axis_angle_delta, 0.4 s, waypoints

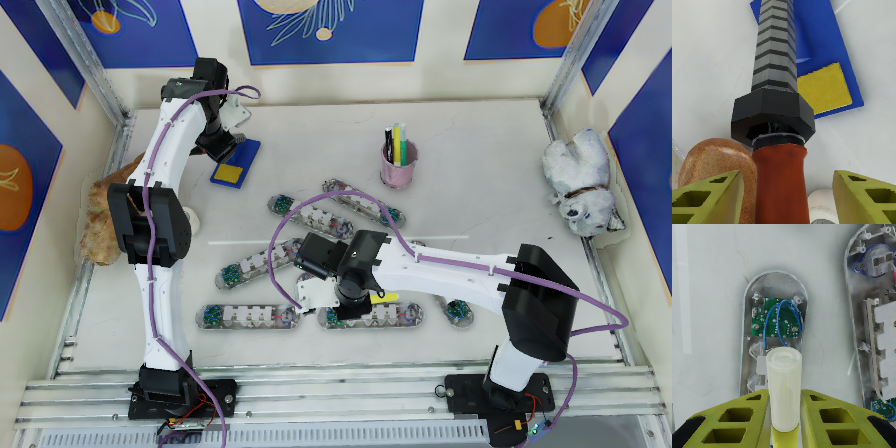R 158 -14 97, 12 10 -99, 98 14 13, 14. L 511 274 150, 33 18 -93, -59 -72 -35, 45. Camera -164 -6 956, 50 1 -86, -2 -100 -2

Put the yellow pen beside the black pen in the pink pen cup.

right position: 4.4 -1.2 5.3; rotation: 0.82 -0.38 -0.43 21.2; gripper: 0.0
left position: 0.6 0.0 0.6; rotation: -0.21 -0.96 0.21 2.6; gripper: 4.6
